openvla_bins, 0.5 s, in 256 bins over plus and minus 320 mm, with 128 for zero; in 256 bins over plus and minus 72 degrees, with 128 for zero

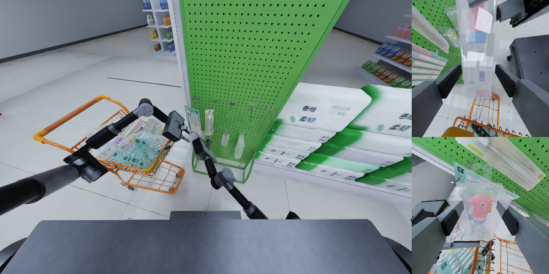R -39 -4 687, -28 -69 67, 47 50 72, 45. L -106 1 707, 56 50 67, -6 82 -56, 48. Base. Camera 1358, 0 -64 -77

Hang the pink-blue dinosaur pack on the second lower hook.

128 128 128 128 128 128 120 127 127 125 128 128 128 149 128 128 128
